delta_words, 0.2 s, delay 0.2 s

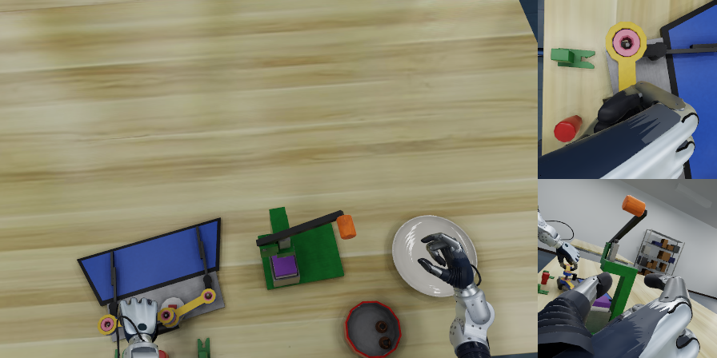R 271 809 232, -95 -27 13, 22 -32 92, 28, tips 12 74 136, 13 115 135, -1 78 86, -15 79 84, -29 84 78. L -284 953 130, -30 95 2, -12 -6 99, 16, tips -4 85 130, -7 114 131, 4 82 83, 18 84 81, 32 88 73. Camera 1030, -2 90 43, 100 2 0

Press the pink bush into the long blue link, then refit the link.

R right 0 tipaway 0 open 2t500500500i500499500 L left 1 up 21 away 1 tipaway 0 close 16t500500500i500499500
